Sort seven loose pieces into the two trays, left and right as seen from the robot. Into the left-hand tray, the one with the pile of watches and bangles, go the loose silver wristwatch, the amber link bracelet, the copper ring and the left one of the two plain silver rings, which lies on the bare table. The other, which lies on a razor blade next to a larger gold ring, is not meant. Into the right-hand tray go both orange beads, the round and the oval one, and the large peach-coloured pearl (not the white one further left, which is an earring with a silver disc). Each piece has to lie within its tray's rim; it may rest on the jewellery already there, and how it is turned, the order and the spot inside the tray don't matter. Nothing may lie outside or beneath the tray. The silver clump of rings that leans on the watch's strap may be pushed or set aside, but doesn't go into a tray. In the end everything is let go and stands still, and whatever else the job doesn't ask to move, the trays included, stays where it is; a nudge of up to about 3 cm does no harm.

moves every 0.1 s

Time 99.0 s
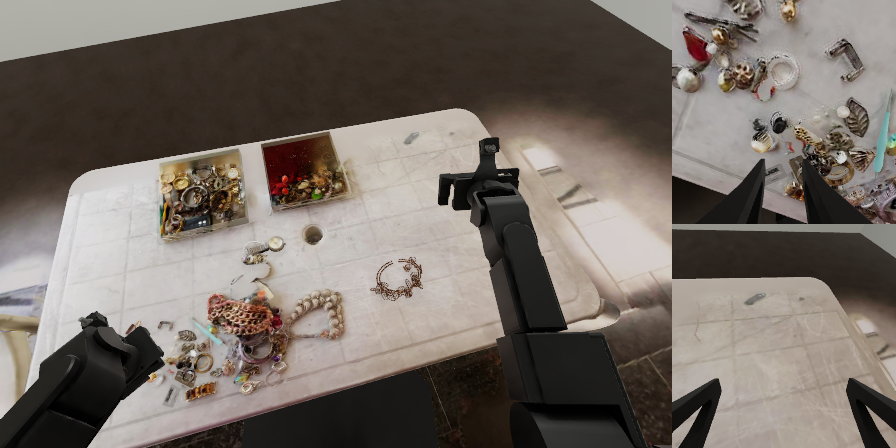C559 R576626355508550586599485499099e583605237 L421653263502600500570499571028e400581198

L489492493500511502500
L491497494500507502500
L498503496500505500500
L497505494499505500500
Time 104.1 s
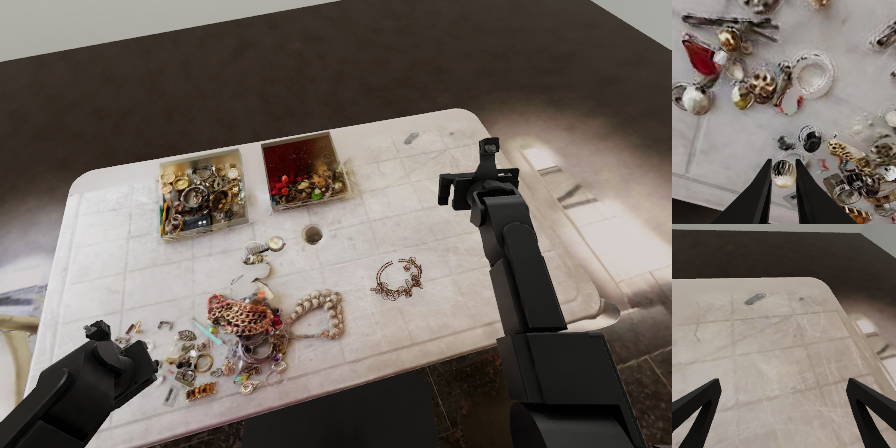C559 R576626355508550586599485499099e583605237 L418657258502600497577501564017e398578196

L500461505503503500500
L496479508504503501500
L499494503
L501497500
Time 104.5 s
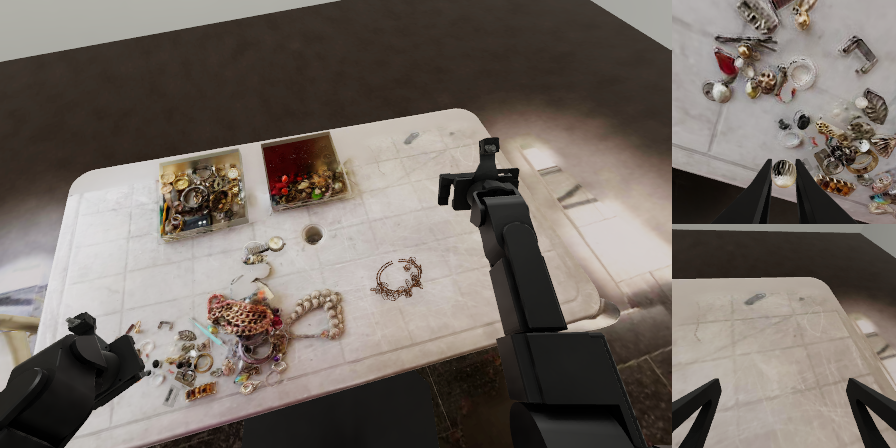C559 R576626355508550586599485499099e583605237 L416650260501600499578500562017e394574196

L501497500
L501497500
L501497500
L501497500
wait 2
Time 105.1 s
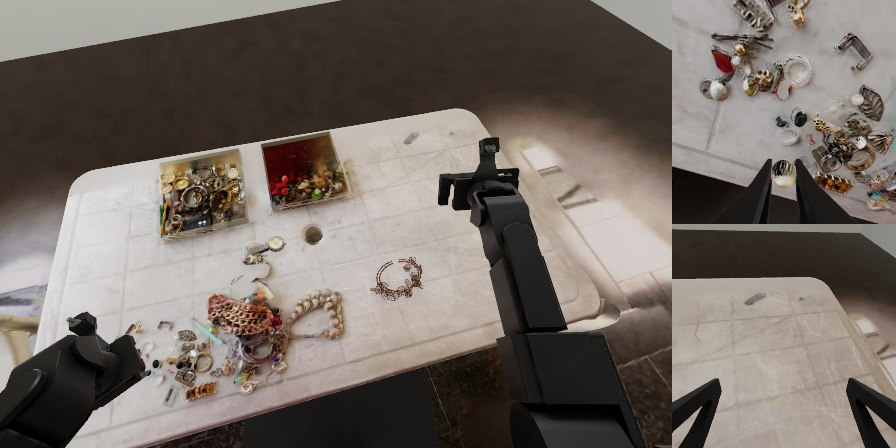C559 R576626355508550586599485499099e583605237 L417650259501600500579499562017e394574196

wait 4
L506494512501503501500
L514488523502506501500
L523484534504509500500
L515487527504507501500
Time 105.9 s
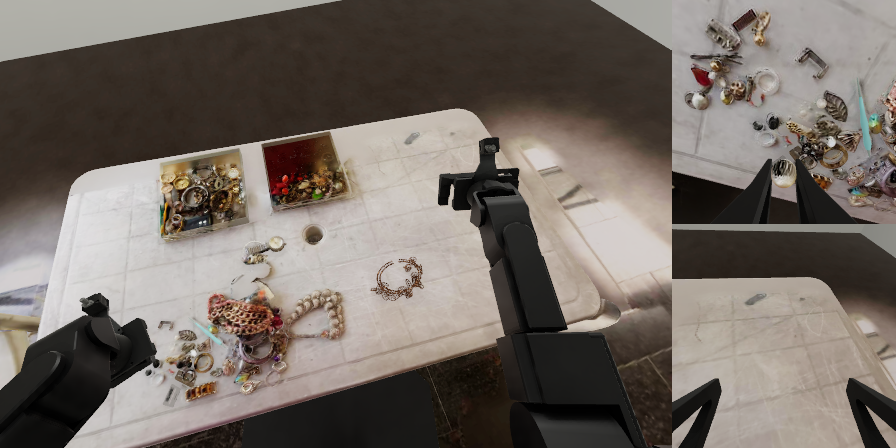C559 R576626355508550586599485499099e583605237 L421646266499600502582500558017e394576202

L515491524503507500500
L517493526503508501500
L521490535504509501500
L515492526503506500500
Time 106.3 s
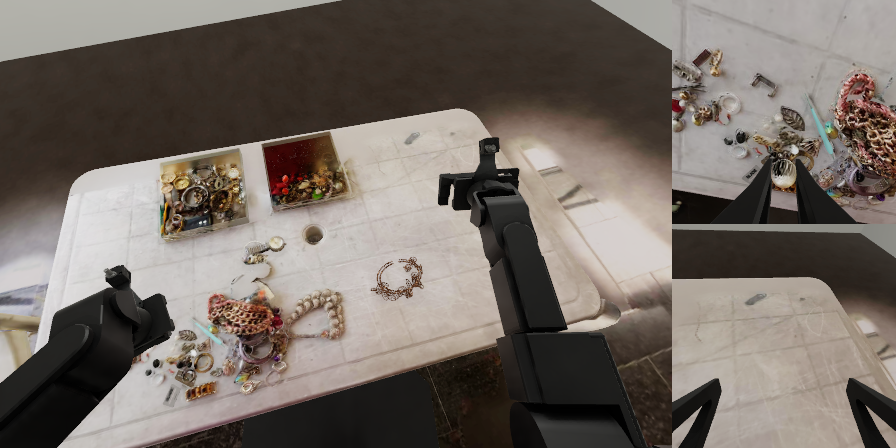C559 R576626355508550586599485499099e583605237 L427643276498600506587499550017e393579212

L515496524503506500500
L518500525502507501500
L522499534503509501500
L516502525502506500500
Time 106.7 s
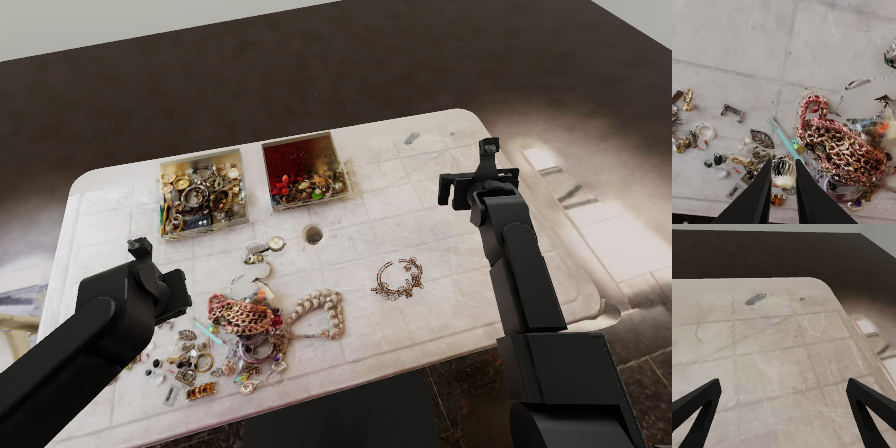C559 R576626355508550586599485499099e583605237 L433640288498599512591497541017e394581222

L515506521501505501500
L516507525501506502500e507505531
L522506534502507501500e509505538
L514504525501505501500
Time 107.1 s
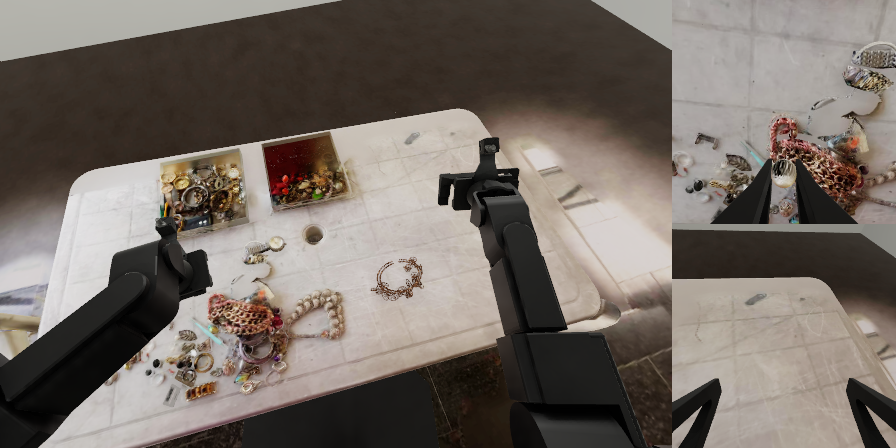C559 R576626355508550586599485499099e583605237 L439640298498599516594497533017e397583233

L514507522501505501500
L517508524501507501500
L521506533502507502500
L514503526502505502500
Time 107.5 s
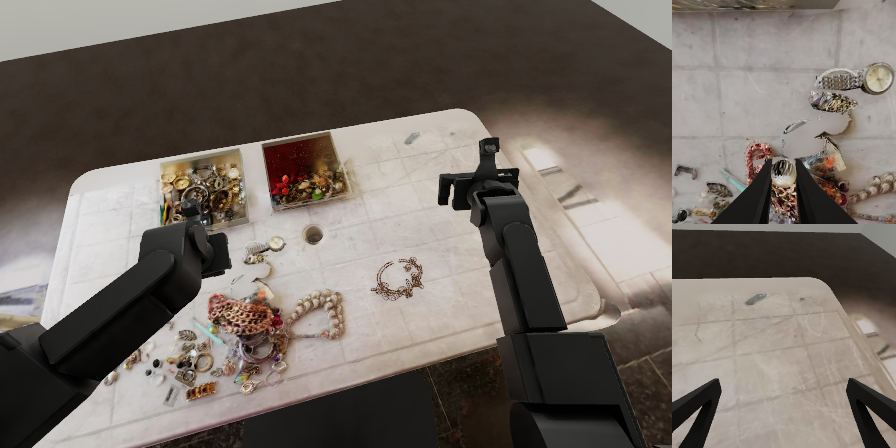C559 R576626355508550586599485499099e583605237 L446640309498598520597497524017e402586243

L514505523501505501500
L515507526501506502500
L520506533502507502500e515500533
L515504526502505501500e510498527
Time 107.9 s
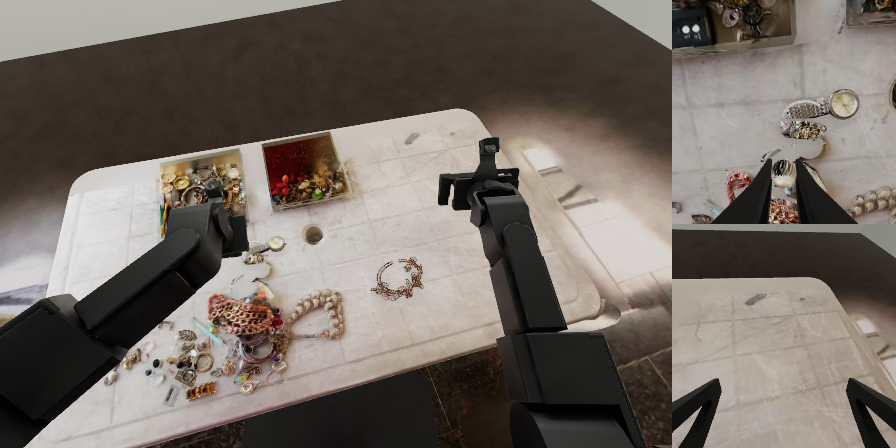C559 R576626355508550586599485499099e583605237 L453641320499597524599497515017e406586252

L512505523501505502500
L515507525501506502500
L522506532502507502500
L515503525502505501500
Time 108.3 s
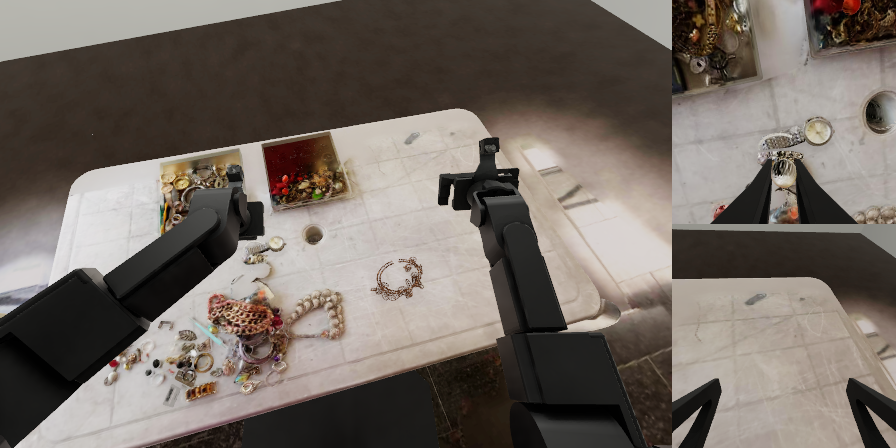C559 R576626355508550586599485499099e583605237 L460641330501596528600498506017e411586260

L512505524501505502500
L513507527501506502500
L519506534502506502500
L516503525501504501500
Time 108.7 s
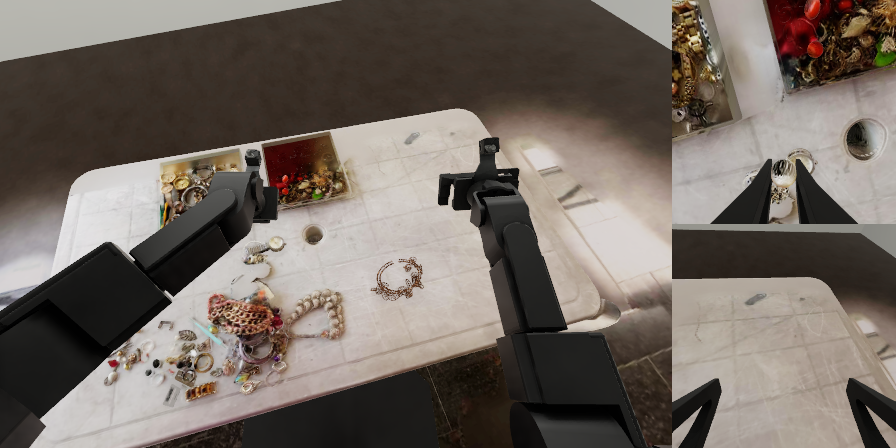C559 R576626355508550586599485499099e583605237 L464642340502595531600499498017e416585267

L513505523501505502500
L514507527501506503500
L517506532501506502500
L516503524501505501500
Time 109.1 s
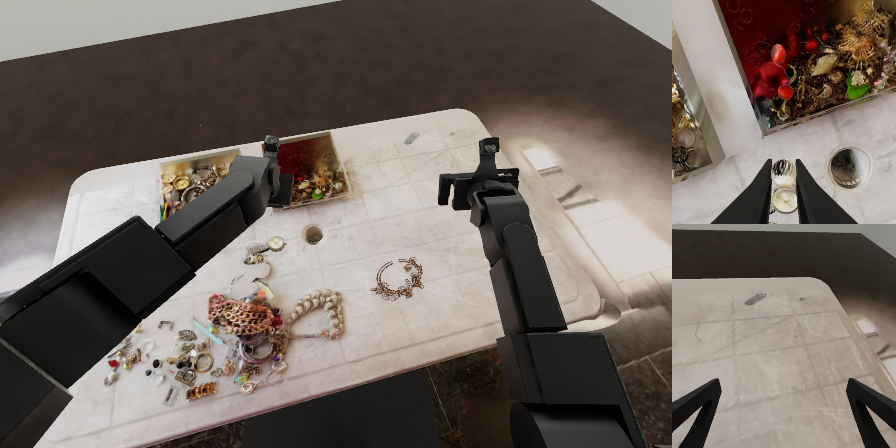C559 R576626355508550586599485499099e583605237 L472642351504594535599500489017e423584276

L511508522501504502500
L512512527502506503500
L515512530501506503500
L514507523501504502500
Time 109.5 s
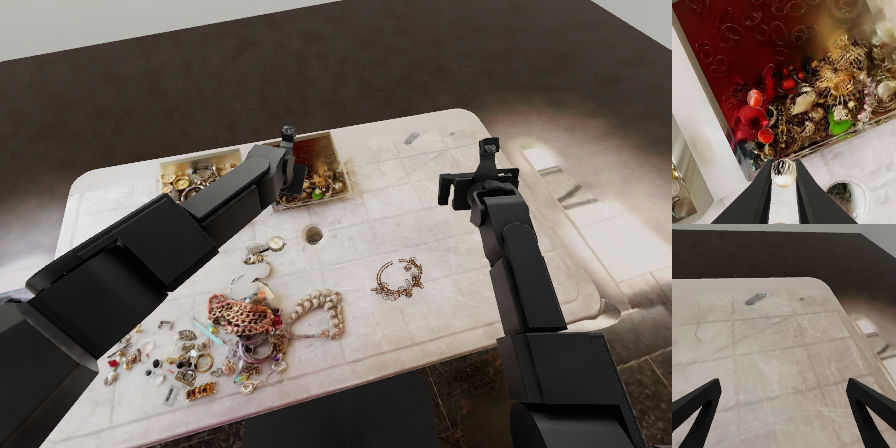C559 R576626355508550586599485499099e583605237 L477645360505592538598502481017e429582283

L507513517500503502500
L503518513500504502500
L502518511499502503500
L503513510500502502500
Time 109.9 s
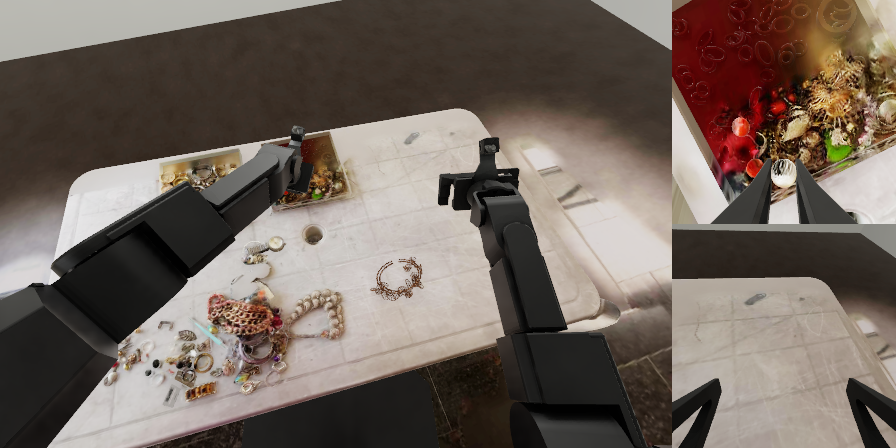C559 R576626355508550586599485499099e583605237 L480649366506592540597504476017e435580287

L504510509
L500509507500501502500
L500507506500502502500
L501506506
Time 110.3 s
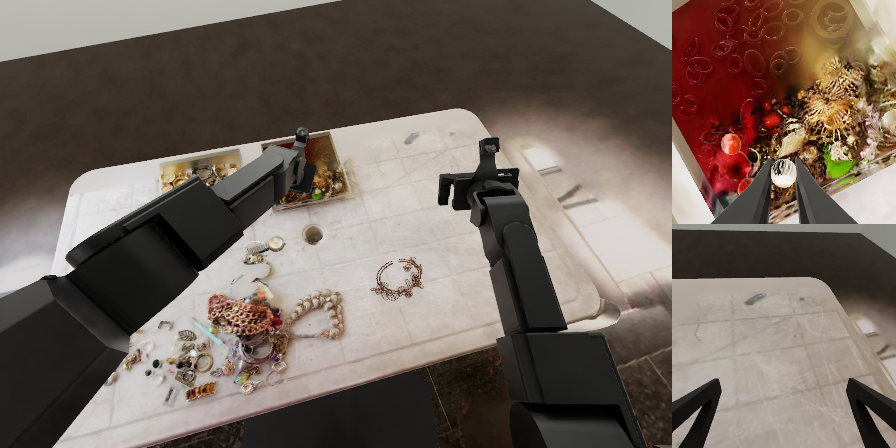C559 R576626355508550586599485499099e583605237 L482652369507591541596505473017e439579289

L501506507
L503506507500501501500
L501505505
L498503502
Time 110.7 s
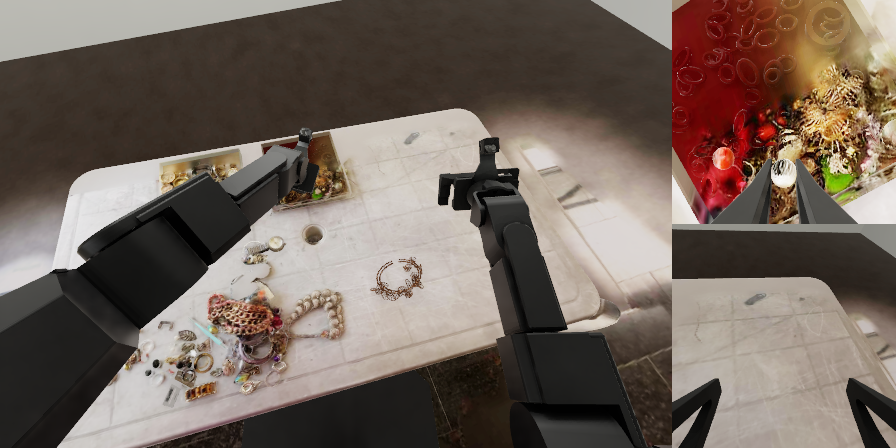C559 R576626355508550586599485499099e583605237 L483654370507591541596505471017e442578291

L497501502
L498500502
L498500502
L498500502
L498500502
L498500502
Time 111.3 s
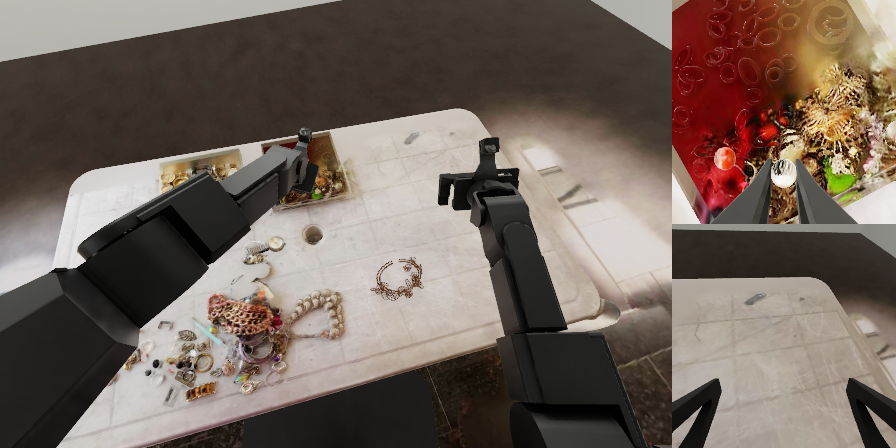C559 R576626355508550586599485499099e583605237 L483654371507591541596506472017e442578291

hold
hold
hold
hold
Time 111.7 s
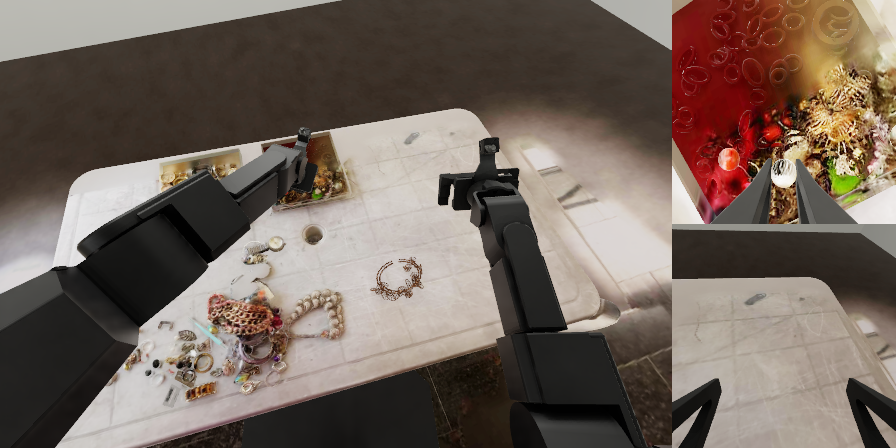C559 R576626355508550586599485499099e583605237 L483654371506591541596506472017e442578292

hold
hold
hold
hold
hold
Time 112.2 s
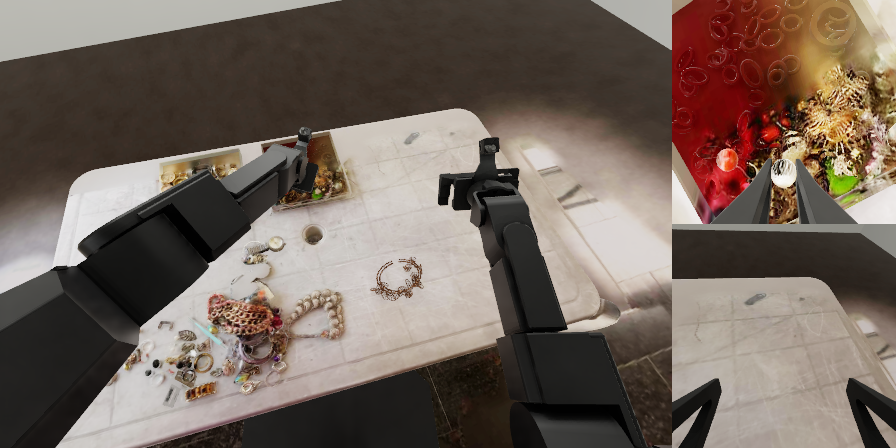C559 R576626355508550586599485499099e583605237 L483654371507591541596506472017e442578292

L500500500500501500515
L500500500500501500515
L499501500500500500511
hold
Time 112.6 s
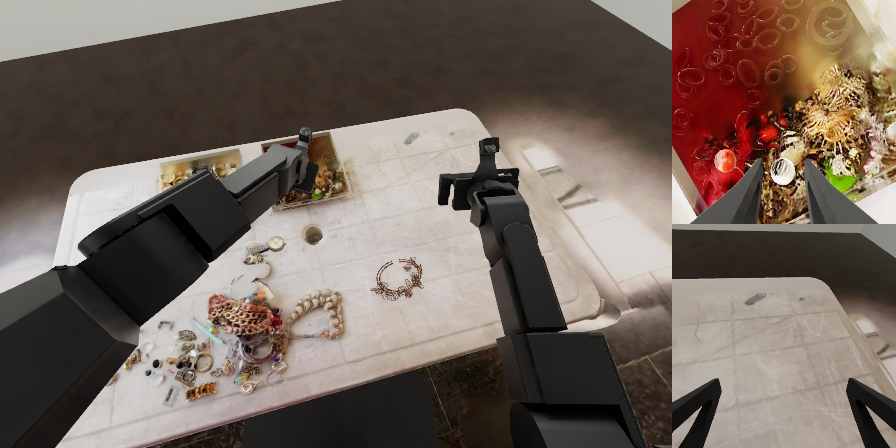C559 R576626355508550586599485499099e583605237 L483654371507591541595506471032e442577292

hold
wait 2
L497479492498505502500
L495458483496510503500
L493456479500512501500
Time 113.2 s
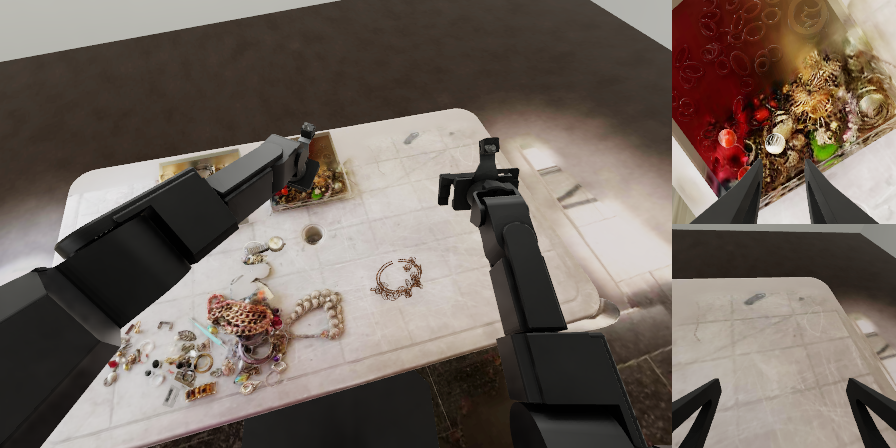C559 R576626355508550586599485499099e583605237 L483645366508594535593506463032e435577290

L487472473501511502500
L490485465499511502500
L493493460498510502500
L490494461498509502500
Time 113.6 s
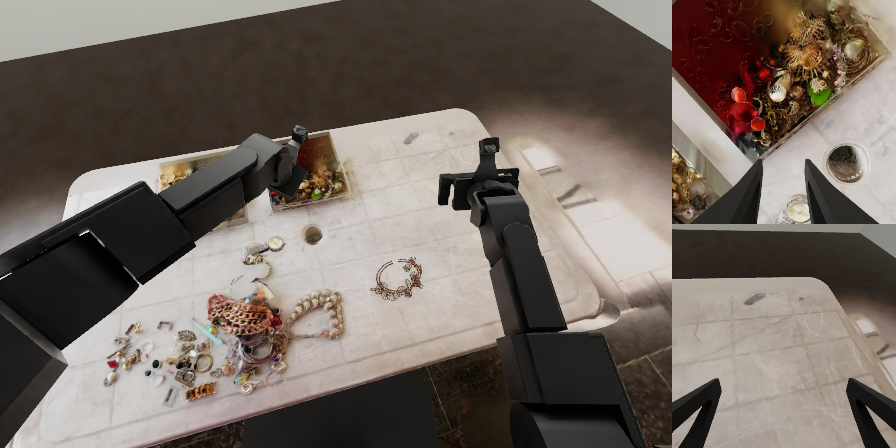C559 R576626355508550586599485499099e583605237 L478640356509595531588508453032e423576285

L488495462499509502500
L492497474500506501500e481504481
L491498473499506501500e482504481
L490497468498507500500
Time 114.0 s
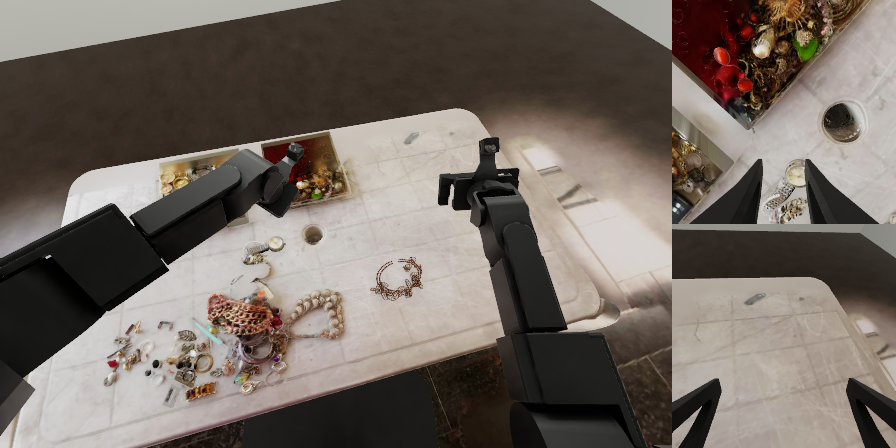C559 R576626355508550586599485499099e583605237 L475639343509596527582508444032e414577277

L487494463498508501500
L484496476499504502500
L490496476499505501500
L491496468498508501500
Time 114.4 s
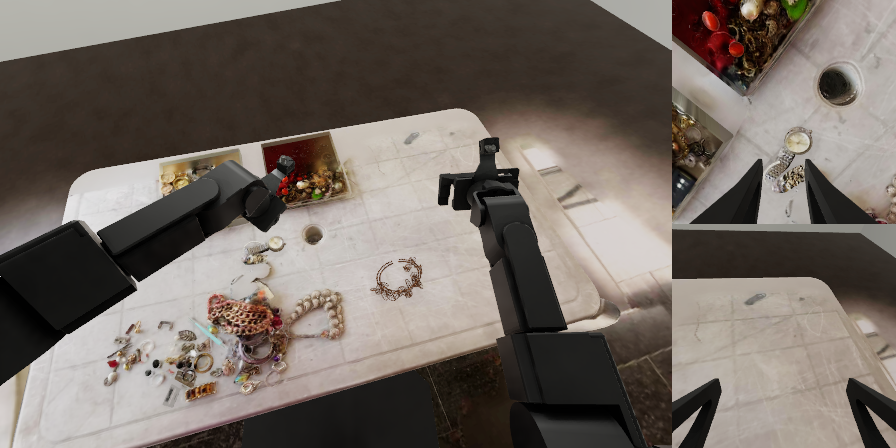C559 R576626355508550586599485499099e583605237 L470638334509596525578509438032e407575272

L490497458498509502500
L487499471498505502500
L491497472498506501500
L490496468498507501500
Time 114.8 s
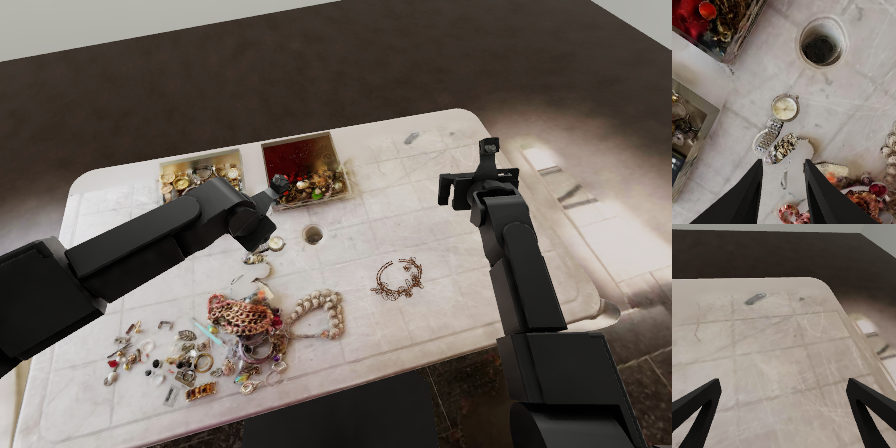C559 R576626355508550586599485499099e583605237 L466637323509597521572508431032e400573266

L488496459498509502500
L487499470498505502500
L490497472498506502500
L490495468498507502500
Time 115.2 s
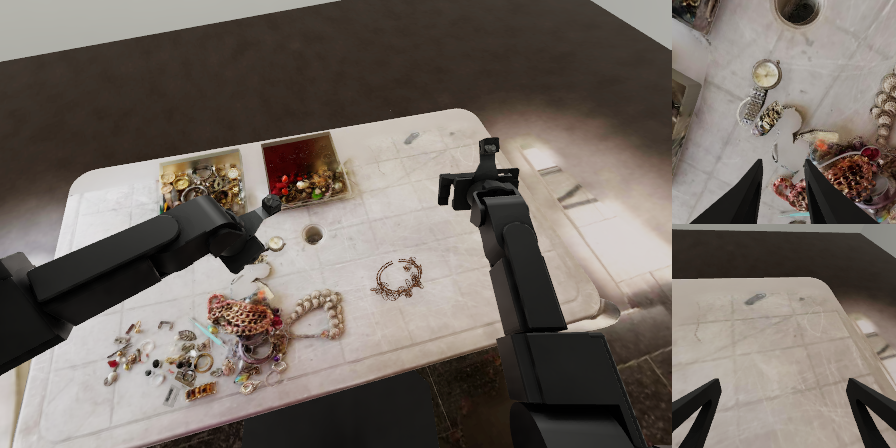C559 R576626355508550586599485499099e583605237 L462637312508598518566508426032e395570261

L488497458497509502500
L488499470498506502500
L490497473499506501500
L490495468498507501500
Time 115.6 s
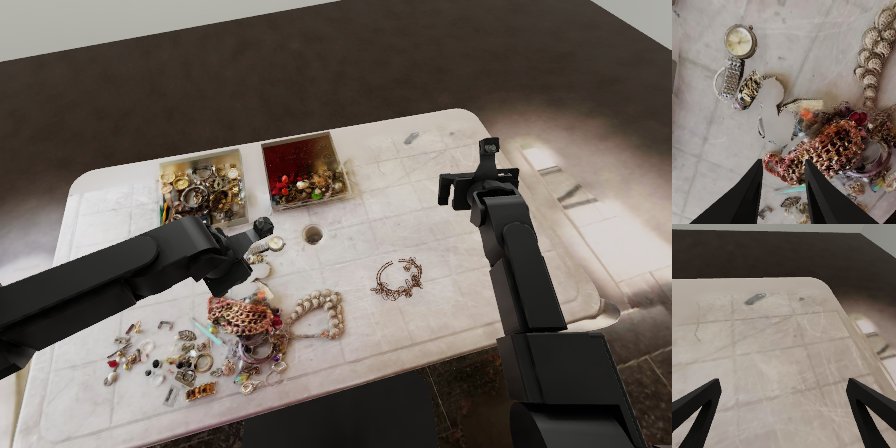C559 R576626355508550586599485499099e583605237 L458636303507599515561507421032e390567257

L486496457497509502500
L487497471498506502500
L491496472498505502500
L491495468498507502500
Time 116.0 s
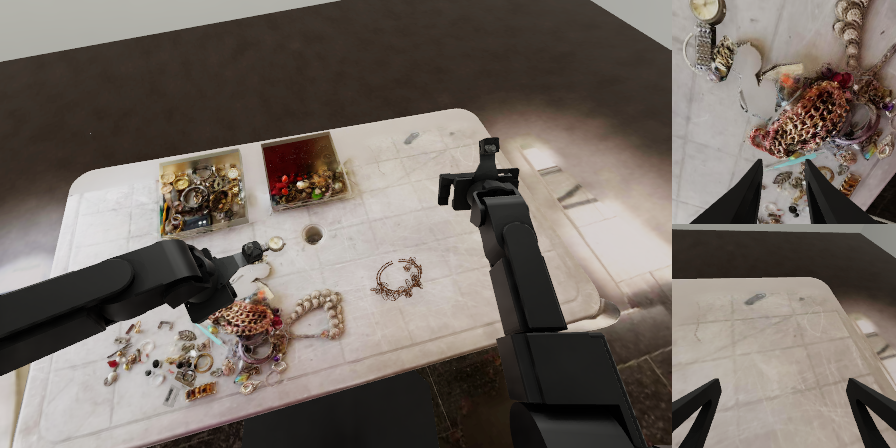C559 R576626355508550586599485499099e583605237 L454636290506599510553506415032e385562251

L490496457497509501500
L488497471498505502500
L490496472498505502500
L491495468498508501500
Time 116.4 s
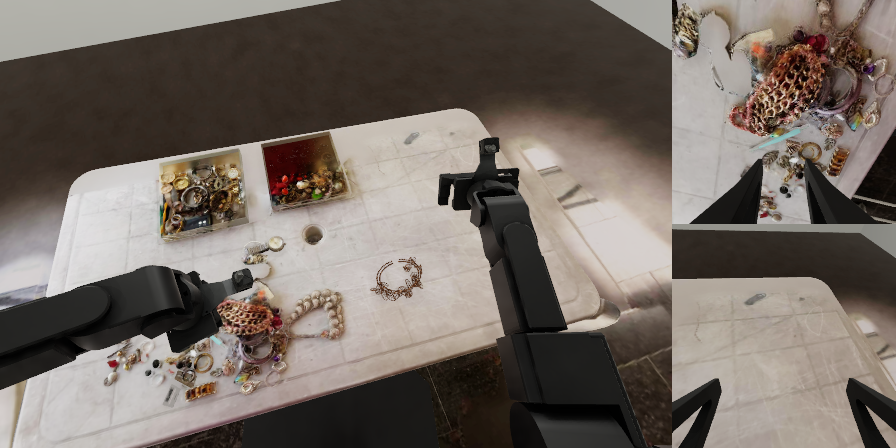C559 R576626355508550586599485499099e583605237 L450635279504600508545505411032e381558247

L488495456496509501500
L487495471497505502500
L491495472497505502500
L491495468498507501500
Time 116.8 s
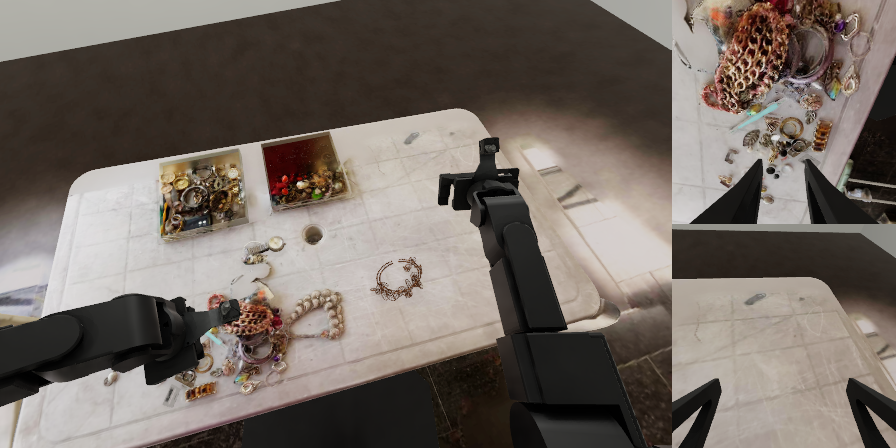C559 R576626355508550586599485499099e583605237 L446635269502600504538503408032e378553243

L489495457496509501500
L488495470497505502500
L494508480498504501500
L497521482499505500500
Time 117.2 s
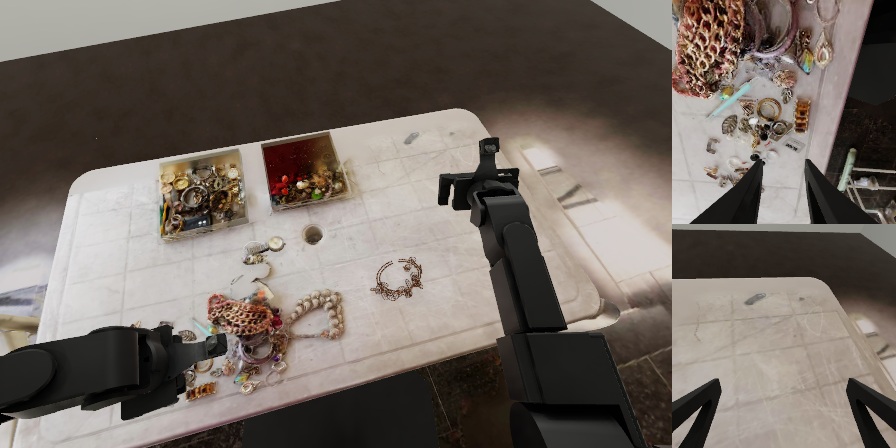C559 R576626355508550586599485499099e583605237 L442635260500600502531502405032e375549240

L495526478497504501500
L495526487497501502500
L497522496
L500520499
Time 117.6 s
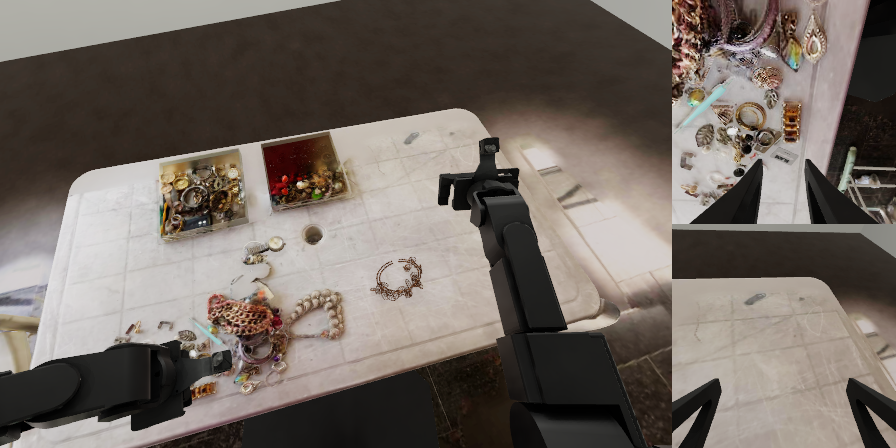C559 R576626355508550586599485499099e583605237 L441645256500600500529500404032e377554240

L499517497
L498514497
L498511497
L499509497
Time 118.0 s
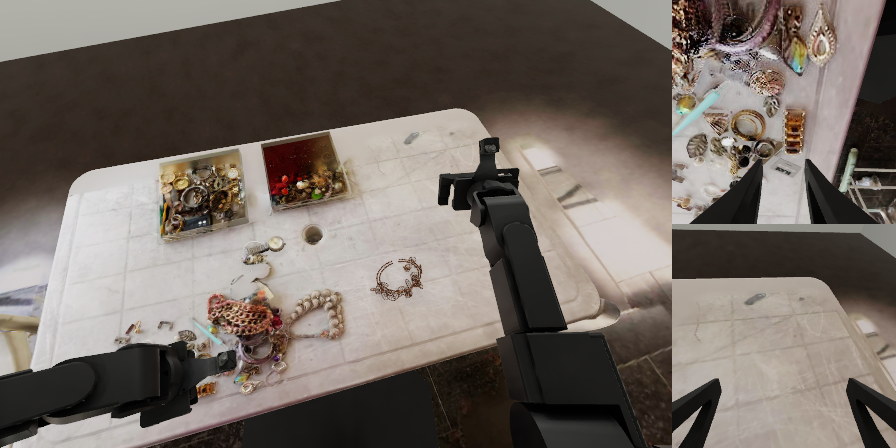C559 R576626355508550586599485499099e583605237 L441649257500600500529500404032e379556240

L499509496e502507494
L499509496e502507494
L500509499
L499505504
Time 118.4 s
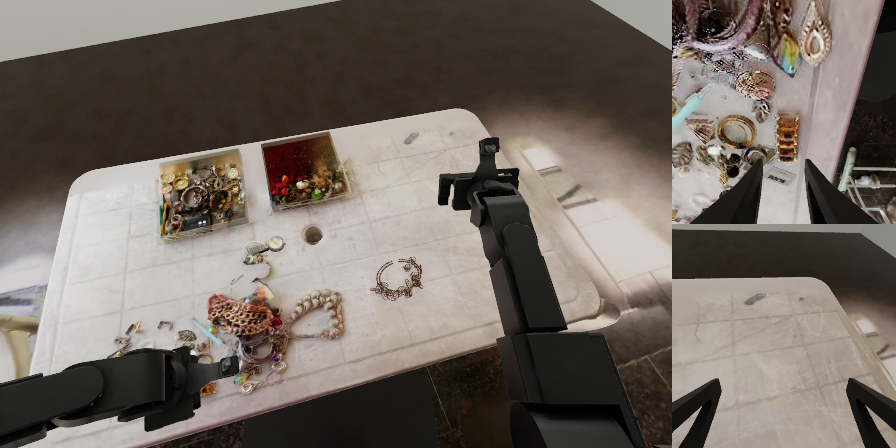C559 R576626355508550586599485499099e583605237 L441653255500600498528498404032e380559239

L499502503
L498500503
L498499503
L498499503
L498499503
L498499503
L498499503
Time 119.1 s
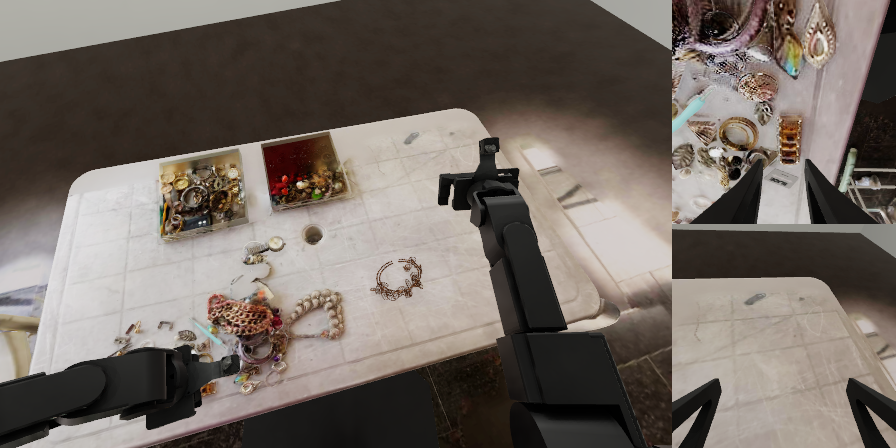C559 R576626355508550586599485499099e583605237 L441653255500600499528499404032e380559239

hold
hold
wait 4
L501503498
L501505496
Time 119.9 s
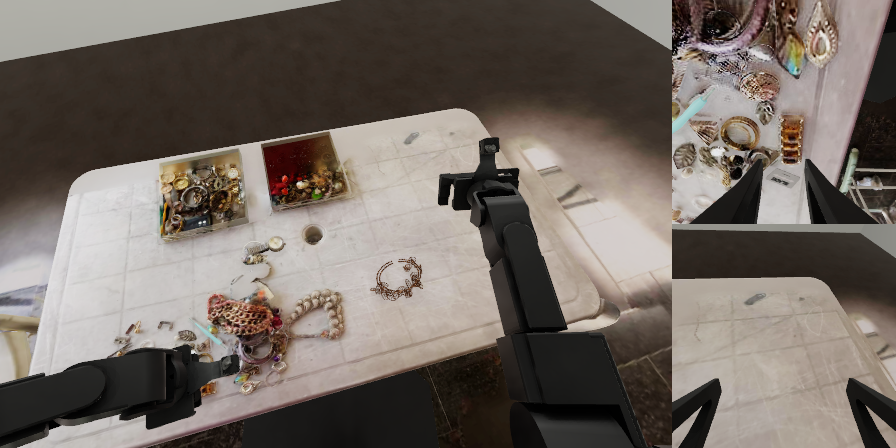C559 R576626355508550586599485499099e583605237 L441653255499600499528500404032e380559239

L501507495
L502508495
L503508495
L502505496
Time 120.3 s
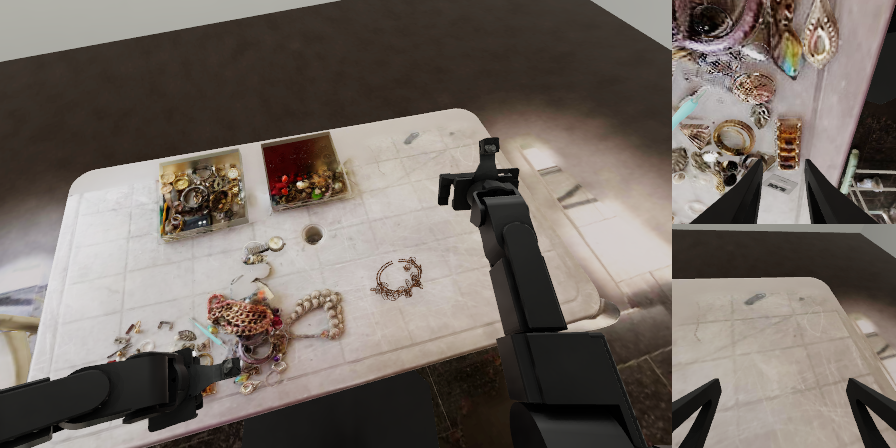C559 R576626355508550586599485499099e583605237 L441655255499600500528500404032e380561239

L501503497
L502502497
L502502497
L502502497
L502502497
L502502497
L502502497
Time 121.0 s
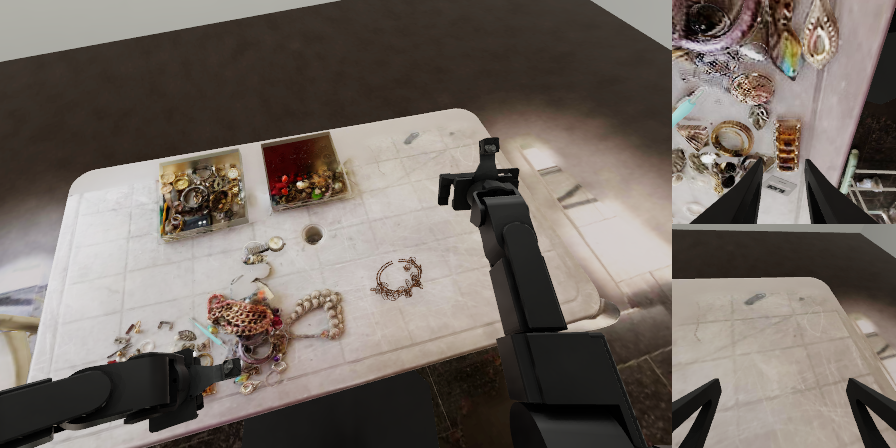C559 R576626355508550586599485499099e583605237 L442656254499600500529500404032e381561239

L501501498
hold
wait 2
L500505499500499500500
L501509499500498500500
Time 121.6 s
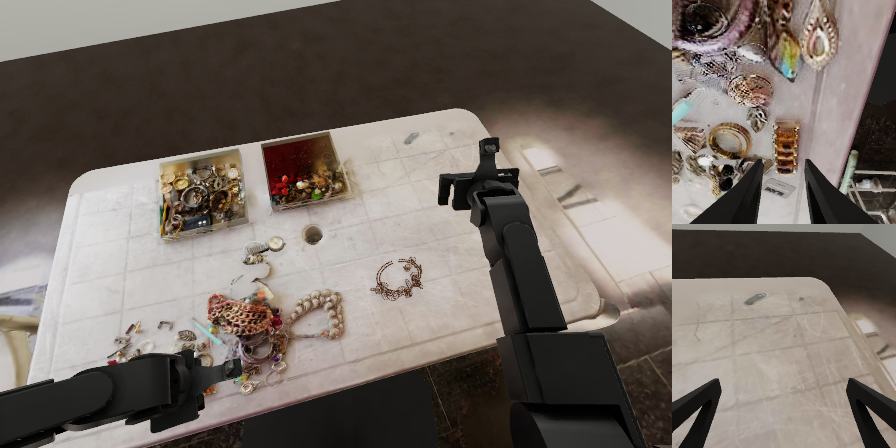C559 R576626355508550586599485499099e583605237 L442657254499600500529500404032e381562239

L501508498
L501507498
L500507500
L500506499
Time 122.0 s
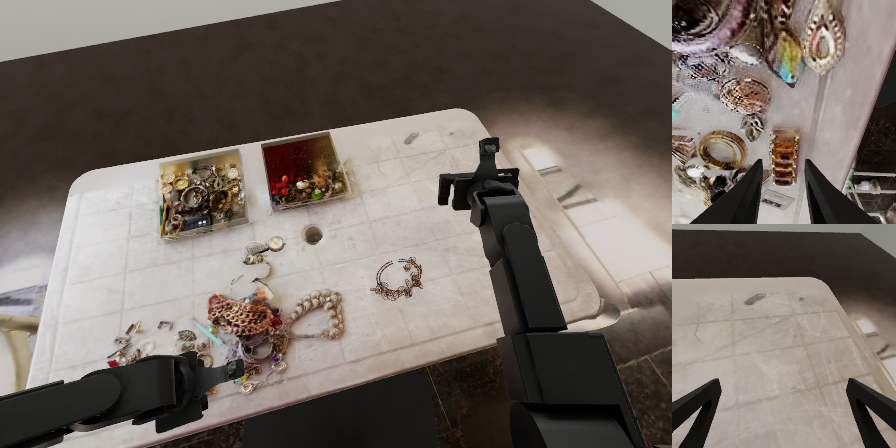C559 R576626355508550586599485499099e583605237 L442659254499600499530500405032e382563238

L500506499
L500507499
L499507499
L501504499
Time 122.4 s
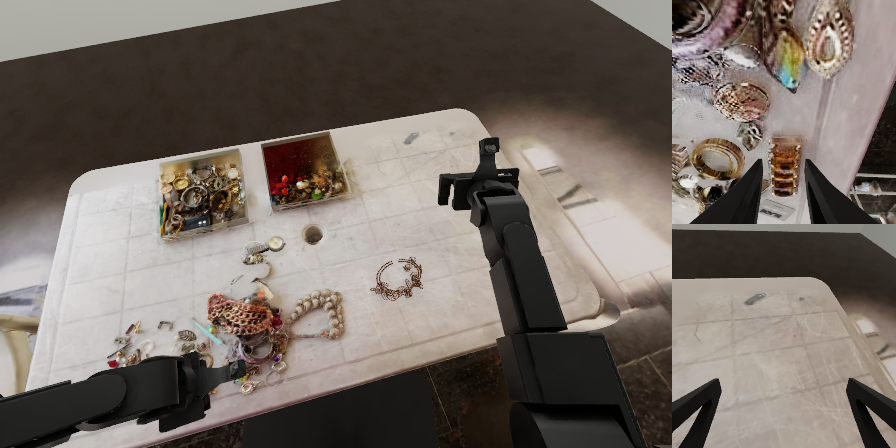C559 R576626355508550586599485499099e583605237 L442661254499600499530500405032e383565239

hold
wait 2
L500501499500499500495
L500501499500500500495
L500501498500500500491
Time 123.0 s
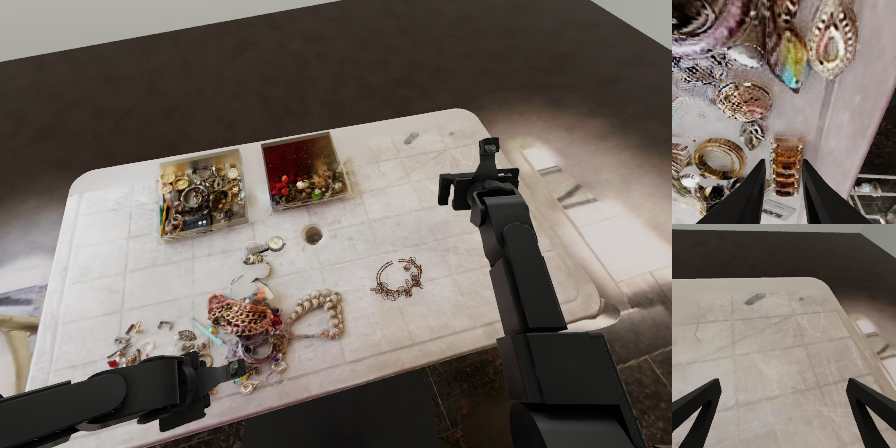C559 R576626355508550586599485499099e583605237 L442661254499600500531500405028e383565239

L500501498499500500491
L500501498499500500491
L500501499500500500491
L500501499500500500495
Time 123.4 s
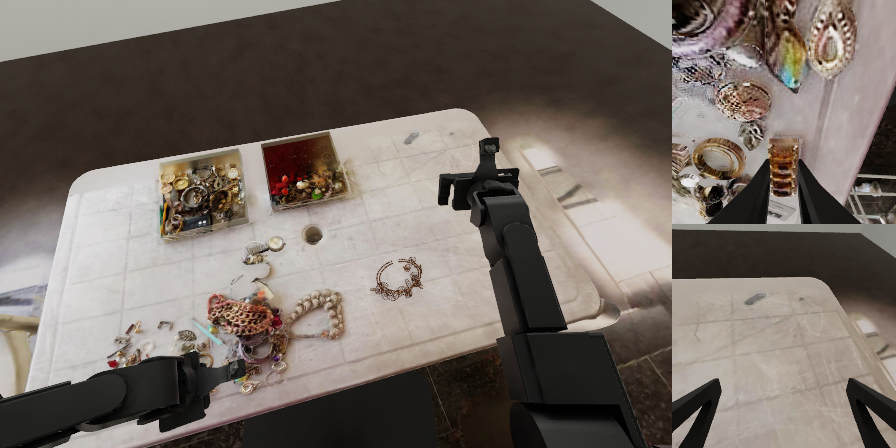C559 R576626355508550586599485499099e583605237 L442661254499600500531500405020e383565238

L500501498499500500495
L500489498499500500495
L500476499500500500505
L503466500
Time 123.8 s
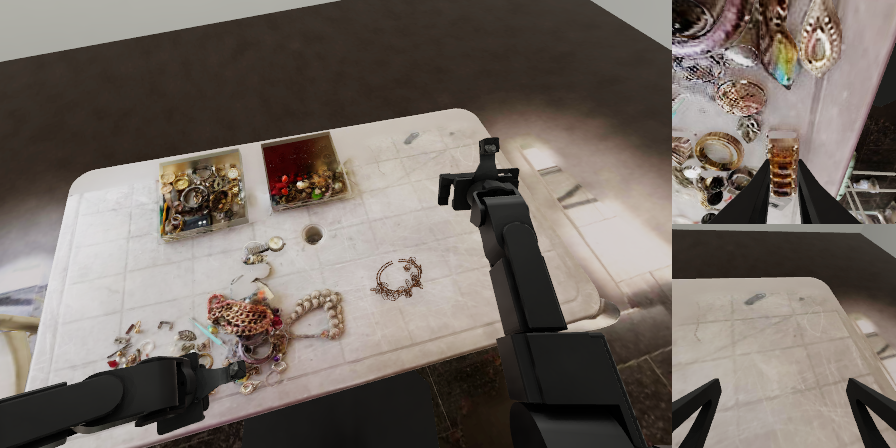C559 R576626355508550586599485499099e583605237 L442659253498600499531500405020e382564238

L502462501
L502474504
L505486505
L503494505
